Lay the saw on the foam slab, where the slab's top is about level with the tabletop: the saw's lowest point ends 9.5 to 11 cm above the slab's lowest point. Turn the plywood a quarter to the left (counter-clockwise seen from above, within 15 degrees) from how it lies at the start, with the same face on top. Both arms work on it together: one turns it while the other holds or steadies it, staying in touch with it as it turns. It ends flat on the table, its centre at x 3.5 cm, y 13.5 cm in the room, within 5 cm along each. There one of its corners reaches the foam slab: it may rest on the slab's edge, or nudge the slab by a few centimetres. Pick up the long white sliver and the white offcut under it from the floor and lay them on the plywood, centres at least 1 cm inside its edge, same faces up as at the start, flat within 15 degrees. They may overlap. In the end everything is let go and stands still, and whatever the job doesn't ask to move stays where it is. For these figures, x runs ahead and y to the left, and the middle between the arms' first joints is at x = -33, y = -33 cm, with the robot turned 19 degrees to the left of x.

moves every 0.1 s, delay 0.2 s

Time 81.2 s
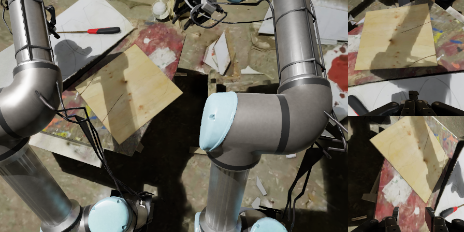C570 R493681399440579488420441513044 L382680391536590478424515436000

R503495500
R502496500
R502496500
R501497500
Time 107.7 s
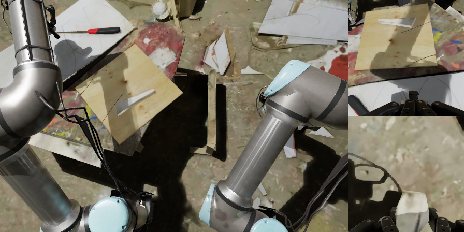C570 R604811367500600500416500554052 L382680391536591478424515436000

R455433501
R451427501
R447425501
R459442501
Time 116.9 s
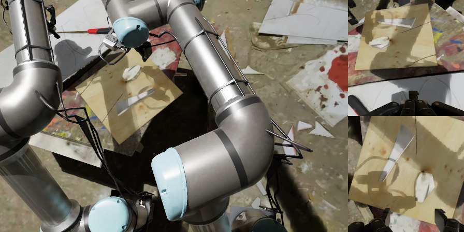C570 R456688373500600499416500554072 L382680391536591478424515436000

R502496500
R502497500
R501499500
hold
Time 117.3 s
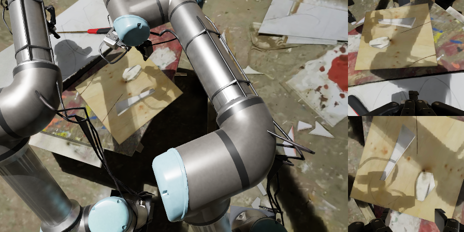C570 R456686373500600499416500554072 L382680391536591478424515436000

hold
hold
hold
L500500500500500500540
L500500500500500500540
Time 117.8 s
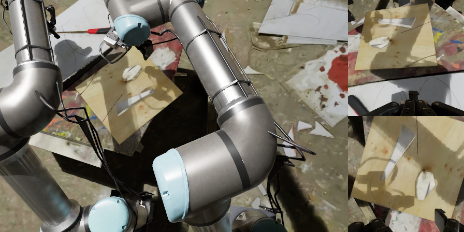C570 R457686373500600500416500554072 L382680391536591478424515436000

L500500500500500500540
L500500500500500500540
L500500500500500500540
L500500500500500500540
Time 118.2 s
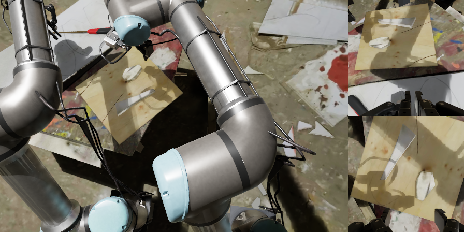C570 R457686373500600500416500554072 L382680391536591478424515436019

L500500500500500500540
L500500500500500500540
L500500500500500500540
L500500500500500500526
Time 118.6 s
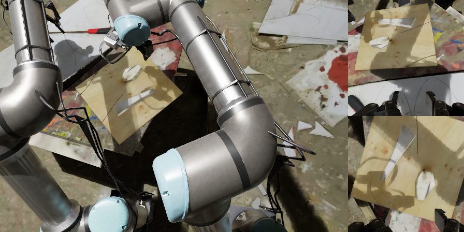C570 R457686373500600500416500554072 L382680391536591478424515436047

L500500500500500500511
L500500500500500500507
hold
hold
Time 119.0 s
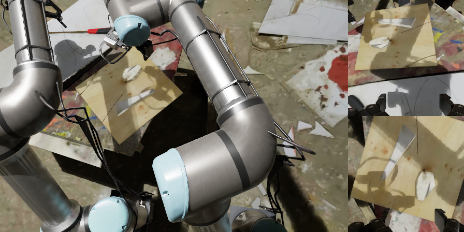C570 R457686373500600500416500554072 L382680391536591478424515436086

hold
hold
hold
hold
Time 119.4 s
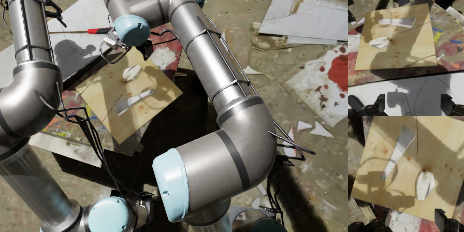C570 R457686373500600500416500554072 L382680391536591478424515436087

hold
hold
hold
hold
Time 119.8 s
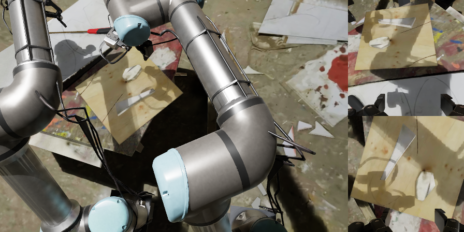C570 R457686373500600500416500554072 L382680391536591478424515436087

hold
hold
hold
hold
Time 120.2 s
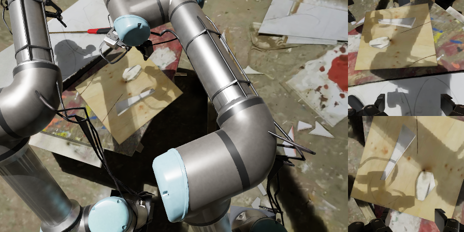C570 R457686373500600500416500554072 L382680391536591478424515436087

done
